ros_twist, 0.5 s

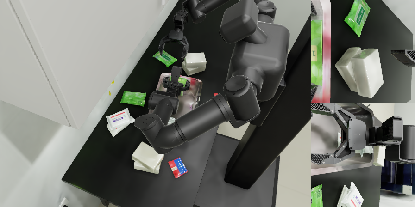R 373 -154 211, -12 88 -45, 99 14 0, 107. L 308 -126 110, 12 -87 -47, -99 -14 0, 97. Camera 59 803 1167, 23 -55 -80, -92 -39 1

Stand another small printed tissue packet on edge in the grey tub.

right_twist: {linear: {x: 0.000, y: 0.000, z: 0.000}, angular: {x: 0.00, y: 0.00, z: 0.00}}
right_gripper: {position: 0.108}
left_twist: {linear: {x: -0.003, y: 0.020, z: 0.020}, angular: {x: 0.00, y: 0.00, z: 0.00}}
left_gripper: {position: 0.095}
